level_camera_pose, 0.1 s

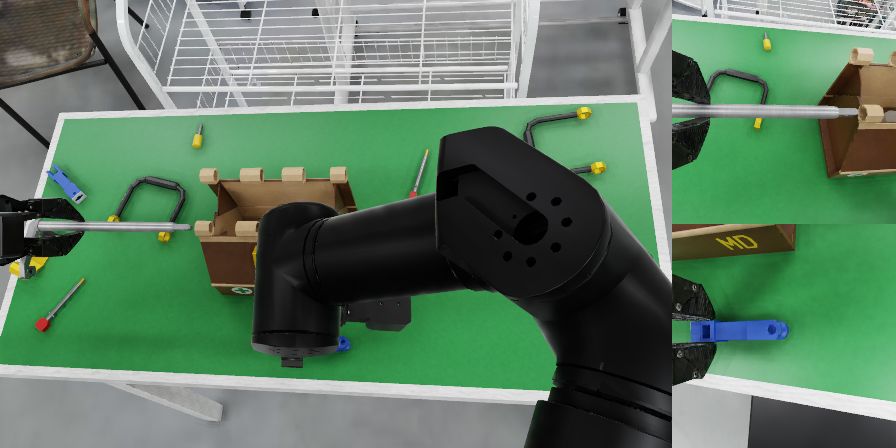R -198 844 210, -24 97 1, -1 0 -100, 19. L -483 723 356, 31 86 40, -8 44 -89, 14. Camera 915, -15 90 41, 99 16 0
R450711302476597501499500400019 L379681339531586540492544411014

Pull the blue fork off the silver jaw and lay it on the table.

R450711302475597500499500400000 L379681339531586540492544411000
